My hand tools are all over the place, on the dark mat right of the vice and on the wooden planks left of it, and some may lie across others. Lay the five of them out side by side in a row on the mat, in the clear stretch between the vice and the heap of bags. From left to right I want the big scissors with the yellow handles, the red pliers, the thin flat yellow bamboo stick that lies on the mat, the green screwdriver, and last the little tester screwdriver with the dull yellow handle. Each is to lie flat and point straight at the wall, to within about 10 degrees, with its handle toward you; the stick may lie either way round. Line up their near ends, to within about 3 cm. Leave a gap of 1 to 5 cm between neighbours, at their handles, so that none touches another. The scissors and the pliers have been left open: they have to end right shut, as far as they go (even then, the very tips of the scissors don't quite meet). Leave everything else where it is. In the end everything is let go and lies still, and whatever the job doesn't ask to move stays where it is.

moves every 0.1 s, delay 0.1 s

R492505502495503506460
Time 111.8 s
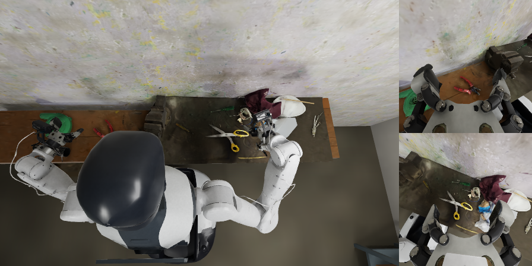C575 R566721324470559575592497539120e569723210 L341717319535526590593499464121e369740215

R485510503491506512460
R480512504489506514460e513482499
R480512504488506514460e516478498
R481516503487506513460
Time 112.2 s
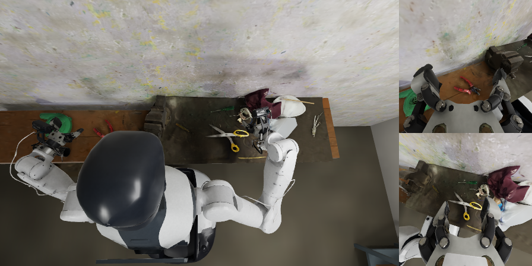C575 R560724325466562570594518530069e571720211 L341717319535526590593499464121e369740215

R481516503487507513468
R480514504487508513485
R480512504488508513495e512483507
R481512504488508512500e512482507
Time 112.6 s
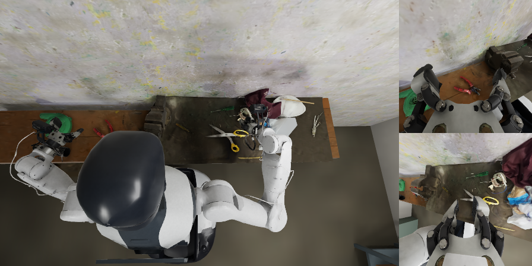C575 R551730327460567562590543512031e576714214 L341717319535526590593499464121e369740215

R482516503486508511500
R480516504486508511500
R480514504487508511500
R480514504487509511500
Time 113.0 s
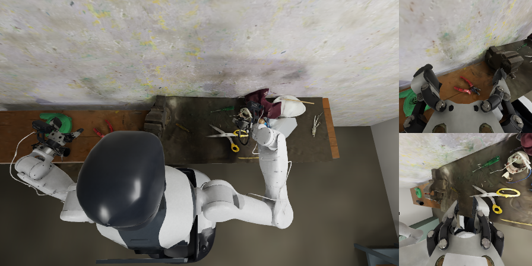C575 R544737328455572553581557490031e580709218 L341717319535526590593499464121e369740215

R480514505487509511500
R479514505487509510500
R480514505486510509500
R479514504486510508500
